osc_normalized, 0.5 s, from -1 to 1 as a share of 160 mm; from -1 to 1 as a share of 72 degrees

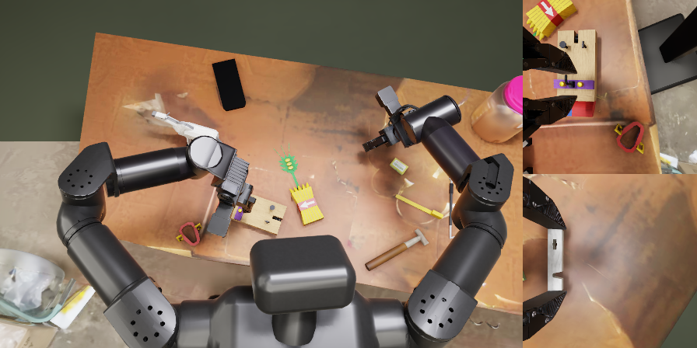R 559 -334 43, 21 12 -97, 47 -88 0, 91. L 326 110 121, 0 -1 -100, 34 94 -1, 34. Camera 13 58 1315, 32 -1 -95, -1 -100 1

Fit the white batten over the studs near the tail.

[0.000, 0.003, 0.104, 0.000, 0.000, 0.000, 0.03, -0.003, -0.012, -0.006, -0.002, 0.015, 0.016, 0.30]
